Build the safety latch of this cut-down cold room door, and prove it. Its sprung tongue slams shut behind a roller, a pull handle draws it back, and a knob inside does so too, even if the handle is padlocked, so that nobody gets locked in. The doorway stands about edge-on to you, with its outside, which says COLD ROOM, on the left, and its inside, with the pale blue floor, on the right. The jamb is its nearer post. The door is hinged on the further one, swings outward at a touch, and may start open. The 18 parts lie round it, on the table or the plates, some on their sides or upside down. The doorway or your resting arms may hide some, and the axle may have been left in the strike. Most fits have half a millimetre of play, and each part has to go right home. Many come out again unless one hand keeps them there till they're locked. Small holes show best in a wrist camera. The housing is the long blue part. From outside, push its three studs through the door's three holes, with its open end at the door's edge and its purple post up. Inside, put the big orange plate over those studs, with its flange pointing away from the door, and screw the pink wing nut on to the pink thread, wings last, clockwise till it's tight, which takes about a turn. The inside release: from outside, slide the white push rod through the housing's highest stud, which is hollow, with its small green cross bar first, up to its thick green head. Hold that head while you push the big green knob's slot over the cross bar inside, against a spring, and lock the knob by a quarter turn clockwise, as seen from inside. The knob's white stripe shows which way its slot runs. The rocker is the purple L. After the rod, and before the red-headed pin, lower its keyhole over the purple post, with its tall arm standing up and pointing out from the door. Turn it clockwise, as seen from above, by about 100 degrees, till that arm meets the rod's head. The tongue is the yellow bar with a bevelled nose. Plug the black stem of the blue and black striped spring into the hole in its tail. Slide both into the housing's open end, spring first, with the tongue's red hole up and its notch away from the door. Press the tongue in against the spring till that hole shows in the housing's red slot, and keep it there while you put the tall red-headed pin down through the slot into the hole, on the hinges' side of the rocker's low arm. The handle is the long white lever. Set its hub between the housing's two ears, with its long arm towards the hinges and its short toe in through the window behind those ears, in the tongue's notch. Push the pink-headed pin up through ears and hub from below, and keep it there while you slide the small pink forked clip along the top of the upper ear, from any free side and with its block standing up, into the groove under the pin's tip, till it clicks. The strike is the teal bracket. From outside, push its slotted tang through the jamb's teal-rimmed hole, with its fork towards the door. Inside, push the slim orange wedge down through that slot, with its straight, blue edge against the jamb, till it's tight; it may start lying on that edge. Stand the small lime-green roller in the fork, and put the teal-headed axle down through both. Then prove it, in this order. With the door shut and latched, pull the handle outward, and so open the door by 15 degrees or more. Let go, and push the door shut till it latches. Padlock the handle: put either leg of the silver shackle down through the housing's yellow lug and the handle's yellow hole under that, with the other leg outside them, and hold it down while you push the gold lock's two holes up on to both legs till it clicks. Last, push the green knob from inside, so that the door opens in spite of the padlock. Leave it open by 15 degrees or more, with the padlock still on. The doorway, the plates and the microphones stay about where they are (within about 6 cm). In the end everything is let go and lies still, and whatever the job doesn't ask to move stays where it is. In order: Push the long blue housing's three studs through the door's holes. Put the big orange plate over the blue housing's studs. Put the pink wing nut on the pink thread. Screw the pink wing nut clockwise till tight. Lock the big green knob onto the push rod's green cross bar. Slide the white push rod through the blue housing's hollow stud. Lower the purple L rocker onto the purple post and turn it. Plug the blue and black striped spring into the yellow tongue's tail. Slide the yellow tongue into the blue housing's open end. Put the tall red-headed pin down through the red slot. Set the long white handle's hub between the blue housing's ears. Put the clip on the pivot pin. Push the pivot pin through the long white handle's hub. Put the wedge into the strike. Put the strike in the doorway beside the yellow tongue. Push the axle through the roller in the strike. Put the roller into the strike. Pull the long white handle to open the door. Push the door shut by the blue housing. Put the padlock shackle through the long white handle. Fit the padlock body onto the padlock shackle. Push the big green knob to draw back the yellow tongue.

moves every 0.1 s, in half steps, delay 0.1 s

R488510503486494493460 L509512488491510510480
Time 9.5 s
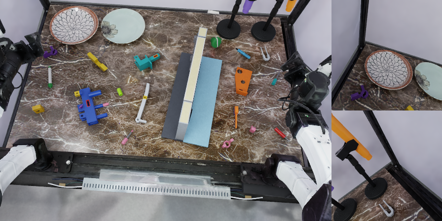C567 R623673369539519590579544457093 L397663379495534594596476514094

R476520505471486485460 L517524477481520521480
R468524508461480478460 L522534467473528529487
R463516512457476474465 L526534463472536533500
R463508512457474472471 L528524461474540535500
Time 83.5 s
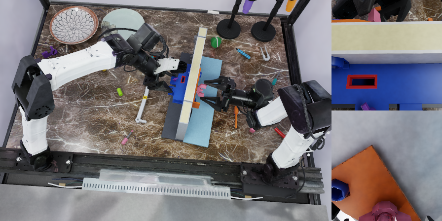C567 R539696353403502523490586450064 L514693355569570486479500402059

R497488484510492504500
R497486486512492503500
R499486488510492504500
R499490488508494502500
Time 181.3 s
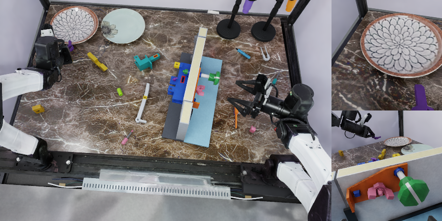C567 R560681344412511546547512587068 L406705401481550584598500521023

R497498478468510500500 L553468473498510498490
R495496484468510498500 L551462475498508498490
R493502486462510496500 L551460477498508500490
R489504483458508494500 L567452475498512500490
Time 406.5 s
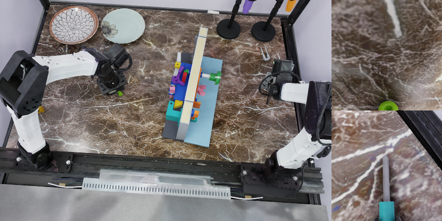C567 R621730381535575556584502446012 L462730366513599507590485540015

R497432478490500500490 L514434491502512490490
R498404492 L526432497507516480490
R498392508502500498490 L532444496511520473490
R498390510504500498490 L532462490511524473490
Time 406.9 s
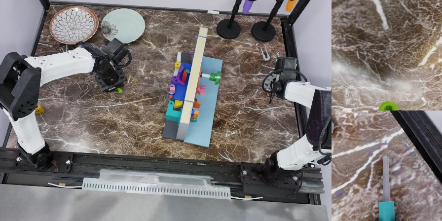C567 R621722378534577553584500446012 L464723366516598509591482538015

R498396502 L527476483509524476490
R498396498500500498490 L523484477509526476490
R500412500 L523486483509522480490
R500408496 L527482487513524477490
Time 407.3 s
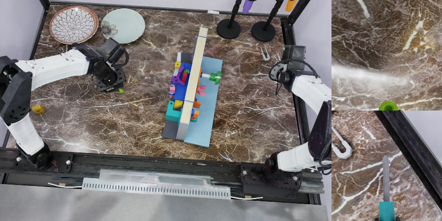C567 R621708380534576555584501446012 L465720364524596510592474530015

R500406492 L531480488515526473490
R500392492 L533478484517528471490
R500408492 L529480489515524475490
R499408488 L534478492517524473490
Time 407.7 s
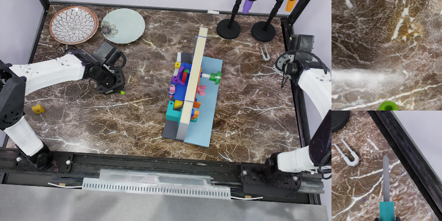C567 R621697381534576556584502446012 L467718361532594512592466521015

R497410484 L536478492519526473490
R497400486496498496490 L533478488519528471490
R495386486496496494490 L537474486522532469490
R493386476492492492490 L543470486526536465490
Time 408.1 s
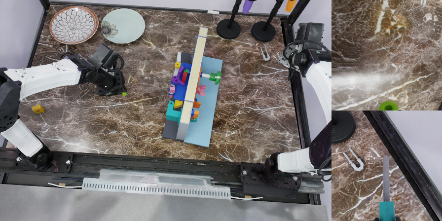C567 R621685381534576556584501446012 L469717360541590515590457511015

R493414472490492493490 L540472490524530469490
R486424469486488491490 L542470490526532467490
R478434463481484489490 L544468490530534464490
R470426467483476485490 L545464484534540462490
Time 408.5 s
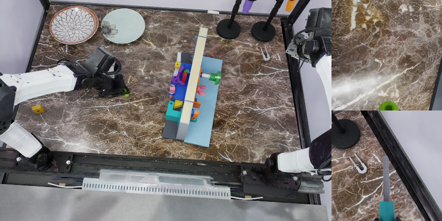C567 R621672380534576555586499449012 L472716358552584517585448498015

R467424474485472481490 L549460482538542460490
R461444476485468477490 L553454483540544458490
R459456476485466477490 L553452483542544458490
R453470476483464475490 L553452481544546458490
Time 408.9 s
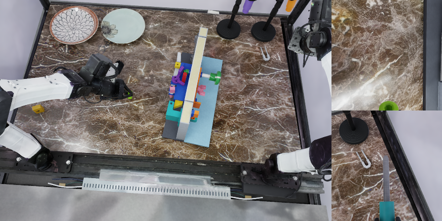C567 R615662378531576557592491462012 L476714355564574518576439479015

R451474474485462475490 L551450479546546458490
R451478472485460471490 L551446479548544458490
R450480470487458471490 L549444480548544458490
R452478466486456469490 L549442480550544457490
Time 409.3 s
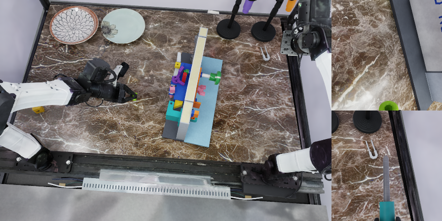C567 R607662376528578556596479482012 L481712352576563516563434458015

R454476464488456469490 L547442478550544459490
R456476462488454469490 L545448474552544459490
R458478462490454468490 L543456472550542461490
R458482462488454469490 L539462470550542463490
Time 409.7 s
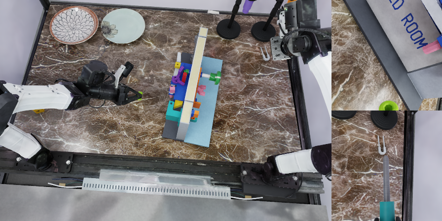C567 R598661374524578557594467505012 L486707350587548514545436437015

R458484462488454469490 L537460470550540463490
R458488462488456467490 L536456468552540461490
R460490462488456467490 L534456466554540461490
R460488462490456466490 L532456464554540463490
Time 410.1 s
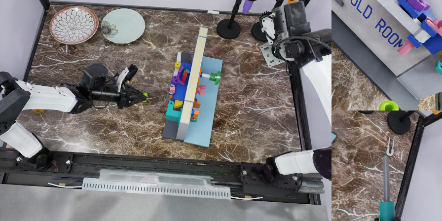C567 R590660371521578559585456529012 L491705347593535508527444422015

R462488462490454466490 L530456464556538463490
R464488462490454466490 L528454465556538461490
R464488462490454466490 L526456465556538461490
R480488469495468474490 L517462471545530470490
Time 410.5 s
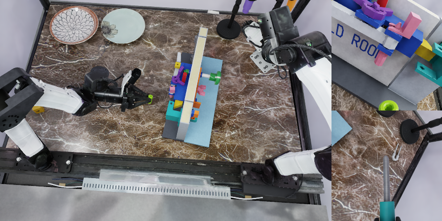C567 R582660367517579559570448549012 L495703345598522500509458410015

R483488471497470476490 L515458471545528470490
R487486473497474478490 L515456473543526470490
R483486473497472478490 L517460475541524472490
R489488475497480482490 L513468479533520476490
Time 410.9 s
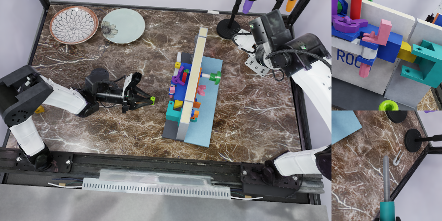C567 R577660365515579560556443560012 L497701342599514493497471404015

R493488478499484484490 L511464483531518478490
R495488480499484484490 L507466484529516481490
R491488478499484484490 L507470484527516481490
R491488478497482484490 L507474482525516483490
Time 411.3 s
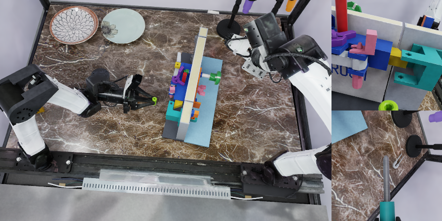C567 R574660364514579560547441566012 L499699341599509489491480402015

R491488478497482484490 L507476484525516483490
R495488482499486486490 L507476484523514483490
R499486486500490490490 L505478486521512485490
R503486488502496492490 L501482488517510487490
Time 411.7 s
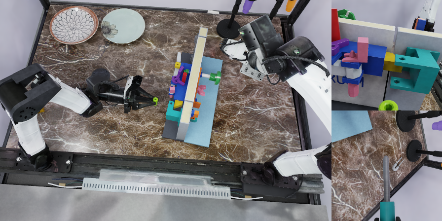C567 R572661362513579560538440570012 L500698340599506486487485402015

R505486488502498494490 L502482490515510489490
R505486488 L500484490513508489490
R506486490 L500484492514508491490
R506486490 L500488492512506491490
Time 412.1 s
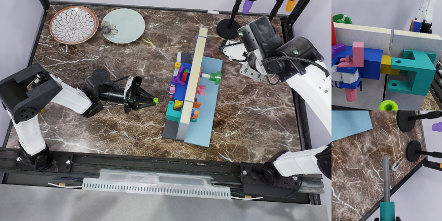C567 R572661362514579560536439571012 L500697340599504485485489402015

R506486494 L500492494508504494490
R504486496 L500494498
R502488498
R500492500
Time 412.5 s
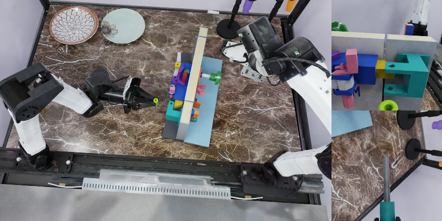C567 R572660361515578560535439571012 L500696339598502482482494402015

hold
hold
hold
R482502495498486492490 L502500500502502500490
R467502490495472484490 L506500498506504498490
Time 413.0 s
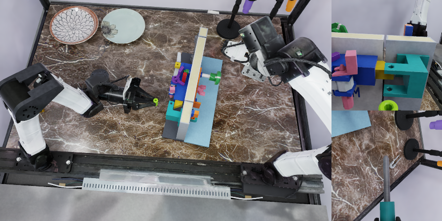C567 R573659361515578561535438570012 L500696339598501482482494402015

R455502484495462476490 L510500498508504496490
R453504484495458472490 L512504495510504496490
R453508484494458468490 L520506493508504496490
R453510486492458466490 L528502493506502498490
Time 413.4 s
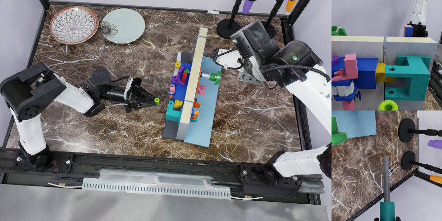C567 R566657357510577563516436575012 L501696339598500481481497402015

R453512486494458466490 L536500490
R453512488494458464490 L540498490502500498490
R455514486494456464490 L530506497
R453512486494456462490 L516510505
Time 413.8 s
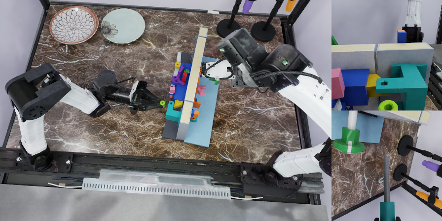C567 R558657354506577564490437577012 L507695336597499476476501403015

R453514486496456462490 L504510510498494502490
R453514484496458462490 L502506510498494502490
R453514484498458462490 L502506508498494502490
R453512486498458462490 L502506508498494502490
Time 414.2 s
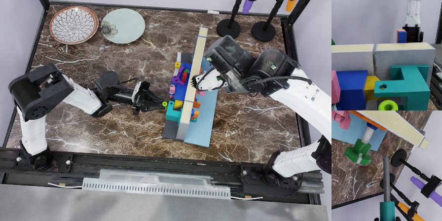C567 R550657351503576565464441572012 L508695336597499476476501403015

R451512486498458462490 L500504508
R451512486500458460490 L500504504
R451514484500458460490 L500504502
R451516484500458458490 L500504500
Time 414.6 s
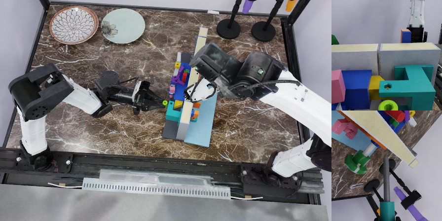C567 R541657348500576566441447561012 L508695337598499478479501402015

R451514484500458458490 L500504500
R451514484502458458490 L500504498
R451514482502458458490 L500504498
R453516482504458456490
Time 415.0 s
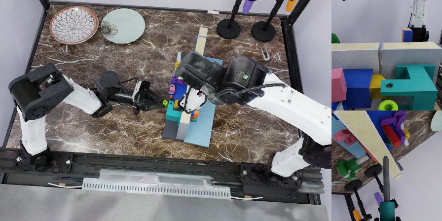C567 R533657345497575566421457545012 L508696337598499479479500402015

R451514482504460456490
R451516484504460454490
R451516484506460454490
R453516484506460454490
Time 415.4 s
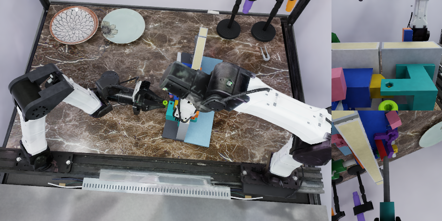C567 R524657341495573568408470526012 L508696337598499479479500402015

R453518482506460454490
R451518482506462454490
R457528488506468462490
R462536492506474468490
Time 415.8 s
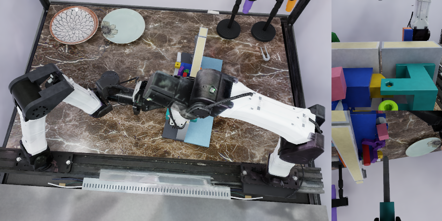C567 R515657338493572569401485506012 L508696337598499479479500402015

R478550499505484478490
R482560503503492486490
R492570504501496488490
R498558504502498492490
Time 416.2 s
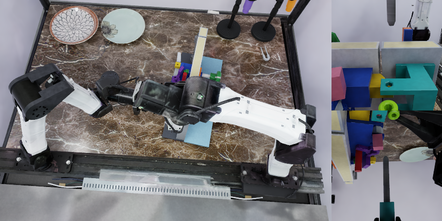C567 R512662337494572570400494497012 L508696337598499479479500402015

R502542504502500494490
R504522502
R506514502
R510518502
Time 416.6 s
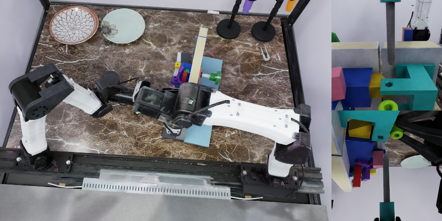C567 R511669337495572569400497496012 L508696337598499479479500402015

R512524501
R512524501
R510524502502500496490
R510518502
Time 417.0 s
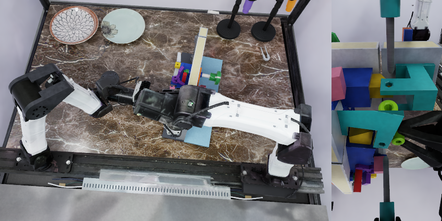C567 R511671337496572569400497496012 L508696337598499479479500402015

R510514502
R510508502
R510508502
R512508501
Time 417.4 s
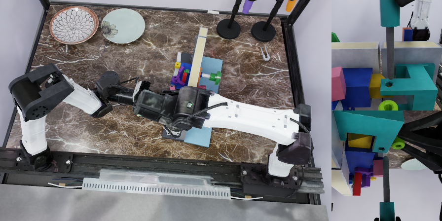C567 R511672337496572569400497496012 L508696337598499479479500402015

R512508501
R510506502
R506502502
hold
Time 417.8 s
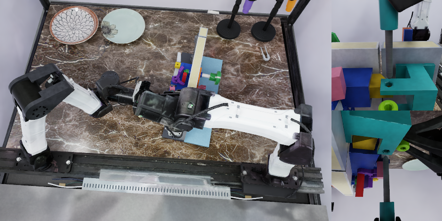C567 R512673337496572570400499496012 L508696337598499479479500402015

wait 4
R498504500
R496508502498500500490
R496506500
R498504500
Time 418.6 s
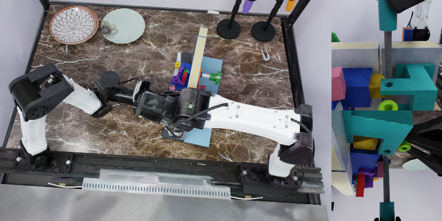C567 R512673337497571570400499496012 L508696337598499479479500402015

R498504500
R498504500
R498504500
R498504500
R498504500
R498504500
R498504500
R498504500
R498504500
R498504498
R498504498
R498504498
R498504500
R498504498 L502500500
L504498498502500502490
L506498498502500504490
L508498498
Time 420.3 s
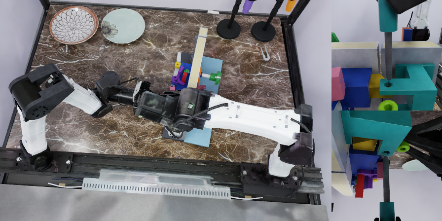C567 R512673337496572570400499496012 L508696337598500479479499402015

L508494500
L508486502
L510484502506498500490
L510484504506498498490
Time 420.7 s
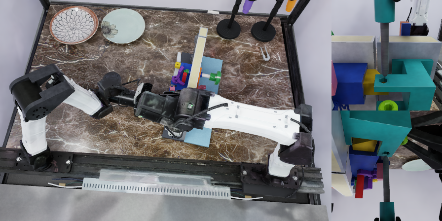C567 R512674337496572569400499496012 L509698335597502478478497403015

L508482506506498498490
L508480506506498498490
L508480506506498498490
L508480506506498498490
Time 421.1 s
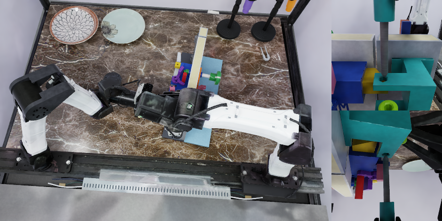C567 R512674337497572569400499496012 L509698335598503478478497402015

L508478506506498496490
L508478506506498496490
L508480504506498496490
L508480504506498496490
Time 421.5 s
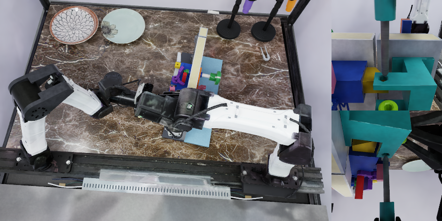C567 R512674337497572569400499496012 L509698335597504478478497402015

L508480506506498494490
L508480506506498494490
L508480504506498494490
L508480504506498494490
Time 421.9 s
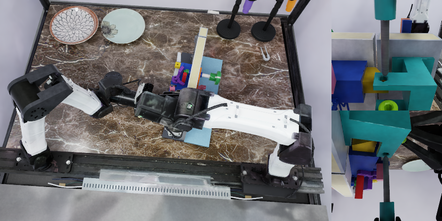C567 R512674337497572569400499496012 L509698335597504478478497402015

L508480506506498494490
L500478506506500492490
L496476508506500490490
L494476508506500490490
L491478510506500490490
L487478513506500490490
L485480511503500488490
L481482511504500490490
L481488511502500492490
L481496511
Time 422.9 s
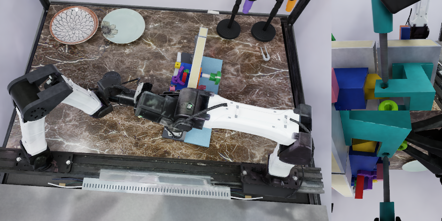C567 R512674337497572569400499496012 L509696336598501478478501402015

L482500507
L482502505
L482504505
L482504505
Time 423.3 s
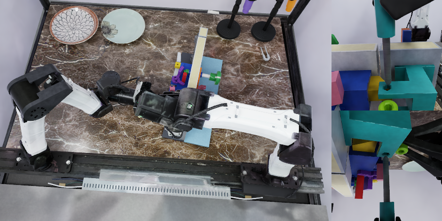C567 R512674337497572569400499496012 L509695337598500479479502402015

L484506503
L488510497
L494510492
L498510494
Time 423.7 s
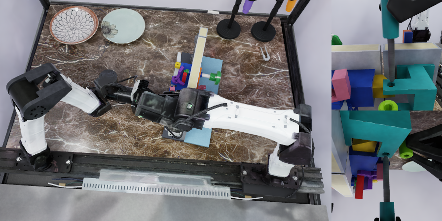C567 R512674337497572569400499496012 L507695338598499479479501402015

L500508498
L500506500
L500506500
L500506500
L500506500
L500506500
L502504502
L502504502
L502504502
hold
